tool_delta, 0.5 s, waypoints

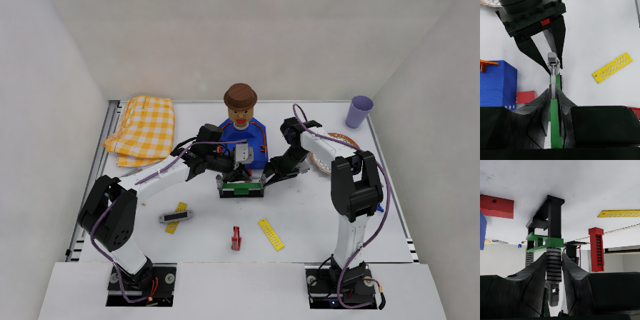R 71 847 438, -46 86 -21, 47 3 -88, 20. L 12 793 432, 88 47 0, -1 1 -100, 12. Camera 935, -2 85 53, 100 2 0

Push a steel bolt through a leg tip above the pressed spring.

R518502516496506502480 L501499501500500500488
